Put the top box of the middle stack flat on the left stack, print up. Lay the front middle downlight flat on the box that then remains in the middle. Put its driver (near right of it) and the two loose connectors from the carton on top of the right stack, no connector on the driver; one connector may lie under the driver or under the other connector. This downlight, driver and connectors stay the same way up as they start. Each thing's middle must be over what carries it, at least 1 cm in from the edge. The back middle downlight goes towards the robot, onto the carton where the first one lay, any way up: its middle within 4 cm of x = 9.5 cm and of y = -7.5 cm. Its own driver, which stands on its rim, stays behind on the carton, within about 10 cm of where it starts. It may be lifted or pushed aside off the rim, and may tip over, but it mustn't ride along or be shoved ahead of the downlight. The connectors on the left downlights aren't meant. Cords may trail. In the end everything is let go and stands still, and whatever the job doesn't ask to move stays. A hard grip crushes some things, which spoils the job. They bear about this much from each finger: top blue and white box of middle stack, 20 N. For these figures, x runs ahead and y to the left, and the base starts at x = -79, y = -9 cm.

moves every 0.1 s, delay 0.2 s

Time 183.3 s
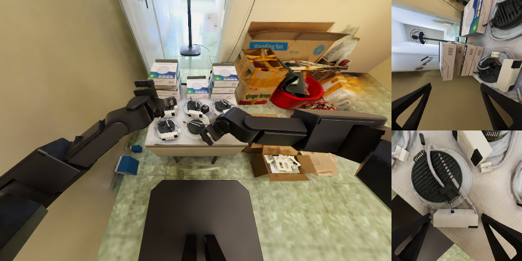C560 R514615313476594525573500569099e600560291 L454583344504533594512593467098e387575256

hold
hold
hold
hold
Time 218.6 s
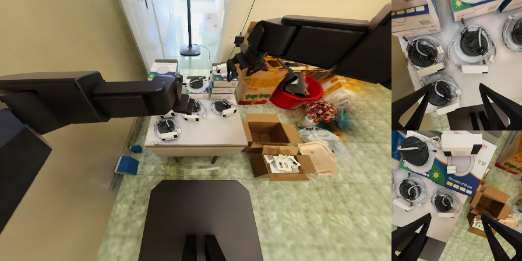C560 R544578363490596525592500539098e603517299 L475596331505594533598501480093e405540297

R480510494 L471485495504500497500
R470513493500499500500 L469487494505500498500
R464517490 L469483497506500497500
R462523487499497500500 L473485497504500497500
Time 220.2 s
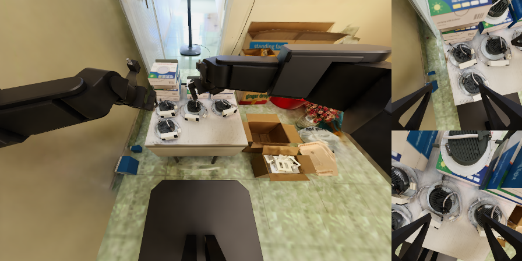C560 R506597353490596527593499537098e576532310 L447583329509587549598501479093e378533273

R482513494
R486511496
R490510497
R490510496
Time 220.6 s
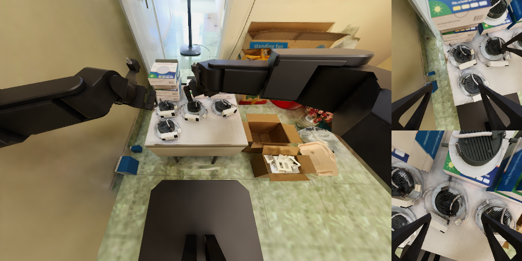C560 R500599352489596527593500537098e572534311 L447582329510587549598501479093e378533272

R488511495
R487511495
R488510495
R492509496
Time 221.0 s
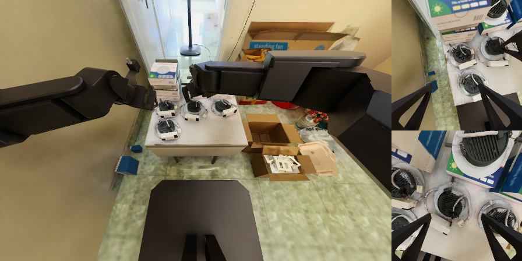C560 R498600351489596527593500537098e570535311 L447582329510587549598501479093e378533272

R495508497
R496508497
R496508497
R496506497
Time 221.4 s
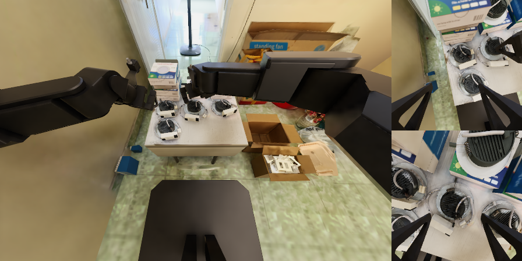C560 R497601351489596527593500537098e568536311 L447582329510587549598501479093e378533272

R498503499
hold
hold
hold
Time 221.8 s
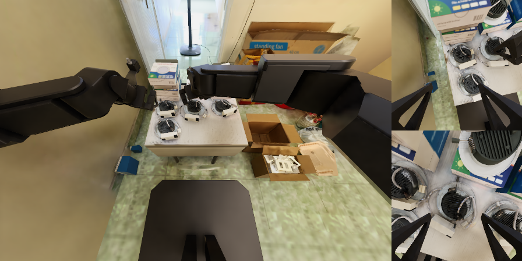C560 R496602350489596527593500537098e567537311 L447582329510587549598501479093e378533272

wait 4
R498508503
R495515507
R496520506
R499518505
R501514504
R501511503
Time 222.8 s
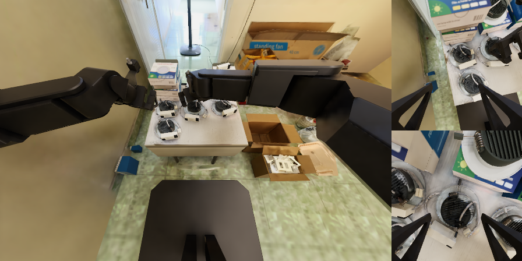C560 R495609352489596527593500538098e565540311 L447582329510587549598501479093e378533272

R500509501
R500508500
R501507501
R500507500
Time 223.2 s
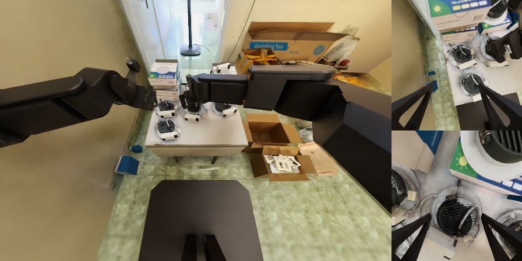C560 R495612353489596527593500537098e564543310 L447582329510587549598501479093e378533272

R500508500
R500506499
R500502500
hold
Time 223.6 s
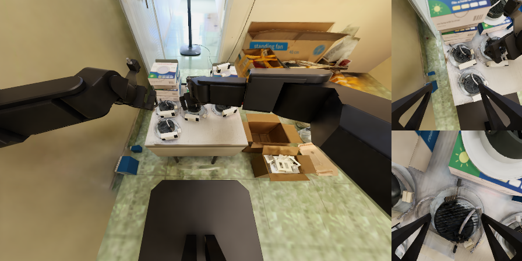C560 R494615353489596527593500537098e563544310 L447582329510587549598501479093e378533273

hold
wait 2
R501500500500501500495
R501500500500501500495
R500500500500500500490
